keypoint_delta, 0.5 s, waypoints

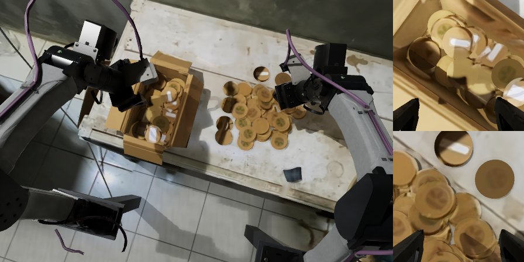R 261 708 272, -18 93 34, 94 5 35, 65. L -163 649 254, 40 91 13, 34 -2 -94, 68. Camera 787, -1 98 21, 100 1 0

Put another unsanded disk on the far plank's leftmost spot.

R499478501508497518500491514 L523520516497498491530492491
